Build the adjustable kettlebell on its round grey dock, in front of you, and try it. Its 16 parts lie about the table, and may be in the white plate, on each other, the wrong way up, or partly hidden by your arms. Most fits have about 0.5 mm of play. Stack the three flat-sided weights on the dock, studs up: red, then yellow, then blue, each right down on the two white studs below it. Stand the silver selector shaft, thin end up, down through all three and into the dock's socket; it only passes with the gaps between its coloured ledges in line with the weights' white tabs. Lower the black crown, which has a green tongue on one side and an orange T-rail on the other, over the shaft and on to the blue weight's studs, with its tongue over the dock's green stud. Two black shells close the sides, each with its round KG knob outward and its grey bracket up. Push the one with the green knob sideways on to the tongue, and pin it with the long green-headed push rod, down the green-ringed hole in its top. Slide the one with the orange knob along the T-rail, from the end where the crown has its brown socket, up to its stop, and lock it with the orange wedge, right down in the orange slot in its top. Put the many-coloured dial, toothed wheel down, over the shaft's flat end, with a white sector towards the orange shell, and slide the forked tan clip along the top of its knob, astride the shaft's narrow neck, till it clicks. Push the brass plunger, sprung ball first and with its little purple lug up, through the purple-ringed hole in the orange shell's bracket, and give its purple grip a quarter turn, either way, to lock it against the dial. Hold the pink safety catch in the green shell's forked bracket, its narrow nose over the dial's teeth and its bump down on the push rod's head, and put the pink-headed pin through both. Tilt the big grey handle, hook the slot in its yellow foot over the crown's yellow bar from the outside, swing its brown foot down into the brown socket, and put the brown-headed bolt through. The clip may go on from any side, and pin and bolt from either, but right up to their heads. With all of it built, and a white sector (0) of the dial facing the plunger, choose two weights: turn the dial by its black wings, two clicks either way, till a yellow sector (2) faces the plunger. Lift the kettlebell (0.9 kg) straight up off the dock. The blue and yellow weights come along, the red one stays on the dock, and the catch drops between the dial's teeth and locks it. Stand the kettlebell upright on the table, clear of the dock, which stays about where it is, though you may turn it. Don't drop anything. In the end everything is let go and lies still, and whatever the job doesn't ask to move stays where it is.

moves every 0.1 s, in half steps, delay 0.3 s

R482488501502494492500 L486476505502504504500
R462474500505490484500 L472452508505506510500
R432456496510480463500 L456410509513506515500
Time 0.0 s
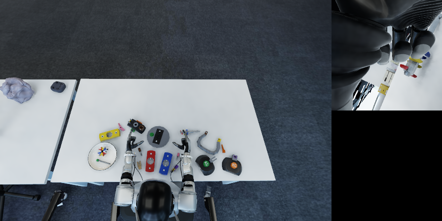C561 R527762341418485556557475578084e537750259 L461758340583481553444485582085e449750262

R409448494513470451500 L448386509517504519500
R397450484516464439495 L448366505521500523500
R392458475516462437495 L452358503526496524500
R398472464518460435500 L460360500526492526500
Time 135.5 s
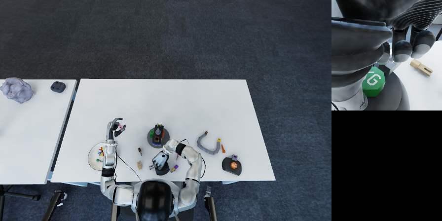C561 R499768302522597490442505418046e539710297 L445711343586498551456446572031e429739266

R496496494
R498500496
hold
hold
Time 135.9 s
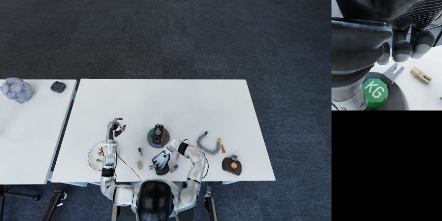C561 R500763301522597490443505418046e542706297 L445711343586498551456446572031e429739266

hold
hold
hold
R476490495498504508500
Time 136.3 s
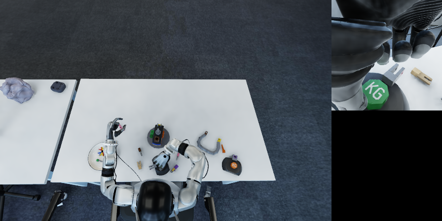C561 R500763300522597490443504418046e542706297 L445711343586498551456446572031e429739266

R451480489495510514500
R423460487488524535500
R409450484479534549500
R401430494478544561500
R400412504478548563500
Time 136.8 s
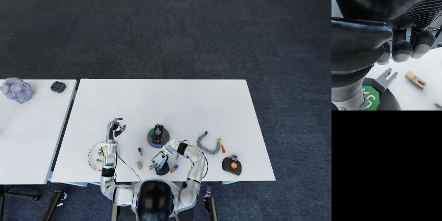C561 R495761300516598488439500420046e542707297 L445711343586498551456446572031e429739266

R415398519478554563500
R428392528478554563500
R452390541478556561500
R467388550478558559500
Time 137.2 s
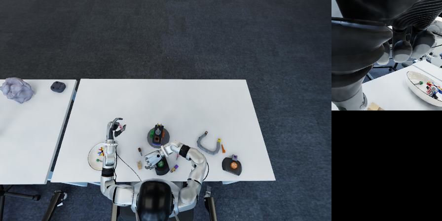C561 R479750299479595476426469440046e545712295 L445711343586498551456446572031e429739266

R494390561477560557500
R508392566477560557500
R532398570477560555500e524540464
R547404573477560555500e520540465
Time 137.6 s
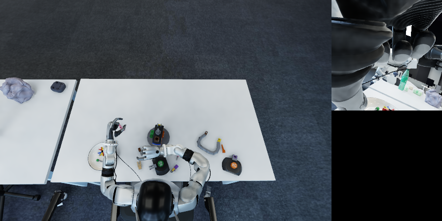C561 R471733306440577479427437474046e550719290 L445711343586498551456446572031e429739266

R571412576475560554500 L530502504500496508500
R587418577475560552500 L559502510503490516500
R607432572473558552500 L603498514508482534500
R620442567473556552500 L629498516513476547500
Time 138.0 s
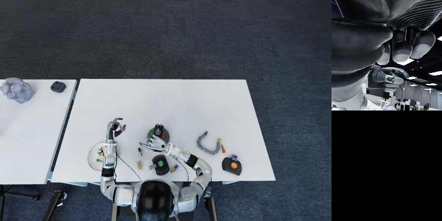C561 R477718319414552497448415510046e555725284 L445711343586499551456446572031e430739267

R634456558471552552500 L647494509520476559506
R641462551473550552500 L650494503524476565506
R647476537473544550500 L652492489528482568506
R650484527475538550500 L651492479532486572505
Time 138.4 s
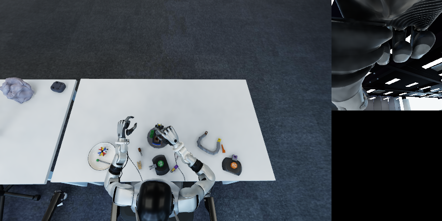C561 R496709332406526523484409539046e559729277 L463710346580512559462434565031e434739274

R653496511475532548500e516516439 L642498463535494576506
R652500501477526548500e514516437 L633504454535500576505
R642506489481518545500 L614516439537512574505
R631506482483512543500 L602524430536522572500
